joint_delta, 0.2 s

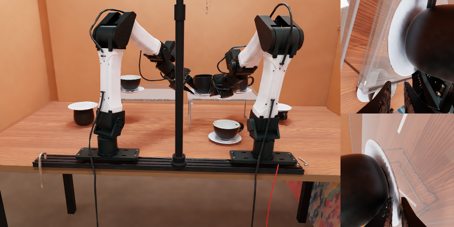R joints 13 79 41 0 -18 75, 366 -118 161, 67 46 -58, -47 -35 -81, 8. L joints -30 96 67 -19 27 -66, 345 -34 180, 30 -70 -65, 30 -58 76, 18. Camera -806 8 443, 95 5 -31, 5 -100 0

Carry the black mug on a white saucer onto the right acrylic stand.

R549539521527642631495 L500465495508510497499
